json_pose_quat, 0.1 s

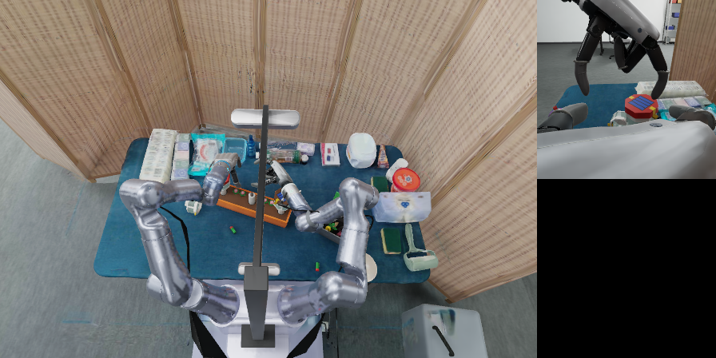R 457 26 301, 6 99 -14, 100 -6 0, 87, tips -17 78 138, -22 154 133, -28 82 85, -45 82 78, -63 85 72. L 452 90 294, -11 -44 -89, 98 8 -16, 91, tips 0 71 141, 10 154 148, 16 84 79, 34 89 74, 51 88 66. Camera -188 -7 1331, 52 -1 -85, 2 -100 3
{"right": {"position": [0.457, 0.026, 0.301], "rotation": [0.450, -0.551, -0.517, -0.477], "gripper": 0.087, "thumb": [-0.017, 0.078, 0.138], "index": [-0.022, 0.154, 0.133], "middle": [-0.028, 0.082, 0.085], "ring": [-0.045, 0.082, 0.078], "little": [-0.063, 0.085, 0.072]}, "left": {"position": [0.452, 0.090, 0.294], "rotation": [0.111, 0.647, 0.725, -0.207], "gripper": 0.091, "thumb": [0.000, 0.071, 0.141], "index": [0.010, 0.154, 0.148], "middle": [0.016, 0.084, 0.079], "ring": [0.034, 0.089, 0.074], "little": [0.051, 0.088, 0.066]}}

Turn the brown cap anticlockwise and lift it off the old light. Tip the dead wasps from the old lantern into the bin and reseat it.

{"right": {"position": [0.450, -0.003, 0.300], "rotation": [0.449, -0.550, -0.508, -0.487], "gripper": 0.094, "little": [-0.063, 0.085, 0.073]}, "left": {"position": [0.444, 0.064, 0.299], "rotation": [0.112, 0.657, 0.717, -0.205], "gripper": 0.097, "index": [0.010, 0.153, 0.148]}}
